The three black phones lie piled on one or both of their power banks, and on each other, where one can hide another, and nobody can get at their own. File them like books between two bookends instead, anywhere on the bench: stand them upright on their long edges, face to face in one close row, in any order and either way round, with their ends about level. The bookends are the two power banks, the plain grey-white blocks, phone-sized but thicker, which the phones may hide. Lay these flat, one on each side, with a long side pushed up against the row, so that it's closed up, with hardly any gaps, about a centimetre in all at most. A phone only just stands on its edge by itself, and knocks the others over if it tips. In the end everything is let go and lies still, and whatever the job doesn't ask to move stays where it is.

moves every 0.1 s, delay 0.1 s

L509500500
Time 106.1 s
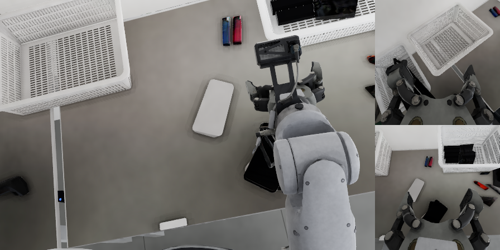C570 R516667327490558581599500513121e524664205 L346662336533559573589506455121e356651222

L519501499
R500501498499501500500 L539503498e505504486
R499501495 L553505497e509506484
R497509482494506501500 L564508496
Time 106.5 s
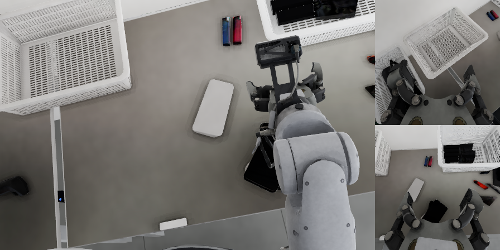C570 R516667327490558581599500512121e522664203 L359662336532559574590506456121e360653219

R496518470490511502500 L568508496499501500500
R491530460486514503500 L569508496497500500495
R490540454482517503500 L569510496496500500495
R489548455481518504495 L569511497496500500493
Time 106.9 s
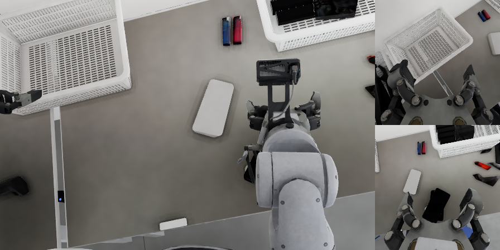C570 R516679311506573568599502490121e516664197 L385666335530563572590505458117e370657217

R489551459481519504495 L569511498496499501500
R491547468483516503500 L569512498496499501494
R491538477487512503500 L570513497495500500500e525504509
R495523487493507502500 L568516497495500500494e525502510
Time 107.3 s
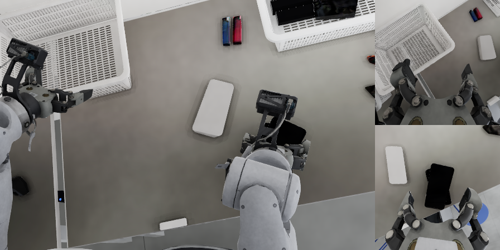C570 R514697298517587547594500466117e507663193 L411672334526568568592504461110e382660219

R496511493497503501500e480497497 L567518497495500501495
R499504498e480497498 L568520497495499500493
R498502498 L567521497495499500495
L565524497495499501494
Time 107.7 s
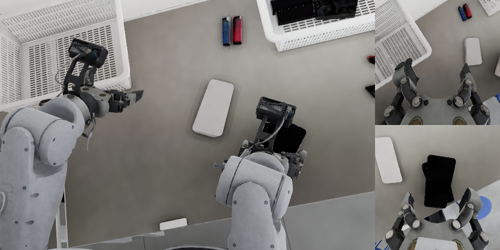C570 R512700297517588544593500463117e502662192 L437681333524573564593502463103e395660223

L564525497495499501495
L563529497495499501493
Re490498500 L561531497495499501495
Re489498501 L555533497495499501494e519491522
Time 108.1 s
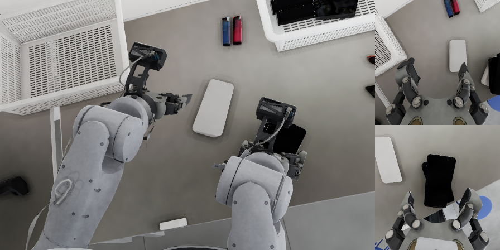C570 R513700296518588544593500464117e501662192 L462693332520578559594501466095e407658229

L551533497495500501500e515490525
L534526499497501502500
L524518499498500501500
L511508500
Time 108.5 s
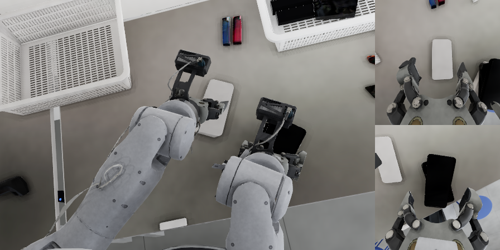C570 R512700296517588544593500463117e499662192 L477703331519581555594500467092e413655235

L504502500e496499507
Le493501506
L498500501
hold
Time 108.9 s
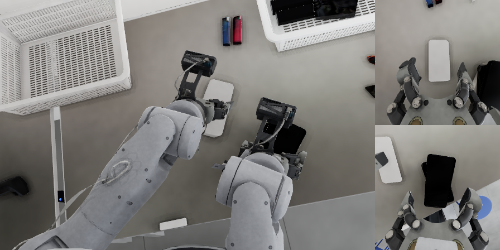C570 R513700296517588544593500463117e499662193 L478704331519581555594500467092e414654237

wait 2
R501506503498499501500 L501506503498500500500
R502511506496500502500 L502512506496500501500
R504521510494500502500 L503521510495500502500
R504528513494500503500 L505527512494500502500e504486530
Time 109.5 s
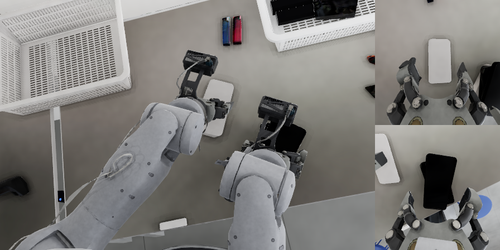C570 R513705298515591540593500464117e499662196 L479709333518584551594500467092e415652241

R503528509495500502500 L503527509495500502500e501487527
R503524506 L498522508498500503500
R501515503 L499515503
R501508501 L501508501
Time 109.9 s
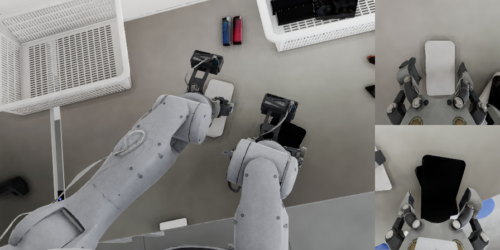C570 R514714300514593535593500464117e499663200 L479719336516587547595501467092e416648248

R501503501499500500460 L501502501500500499460e494498507
R501501501499500500460 L501500500500501499460e492499508
R501500501500500500460 L498499503501501501460
R500501500500500501460 L499499502501500501460
